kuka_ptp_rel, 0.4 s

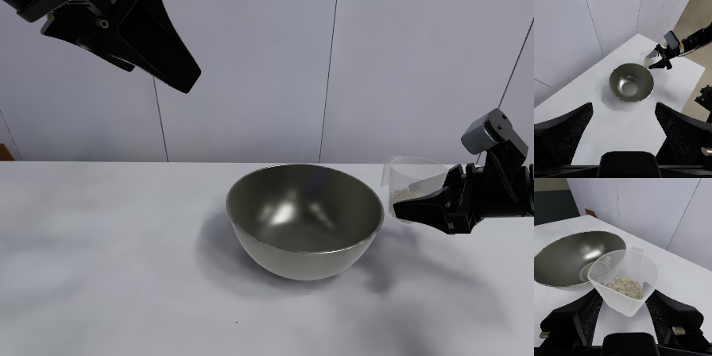R joints -13 110 -38 -75 -55 23, 368 -207 93, 55 69 -47, 78 -63 -2, 62. L joints -28 71 -58 -24 39 32, 279 96 286, 47 -52 -71, -73 -68 0, 99. Camera 13 -3 327, 87 0 -50, 1 -100 1

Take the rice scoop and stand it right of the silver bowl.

R: PTP_REL {A1 -0.01, A2 5.03, A3 0.04, A4 3.05, A5 -1.78, A6 -5.71}
R: GRIP(50.8)
L: GRIP(99.6)
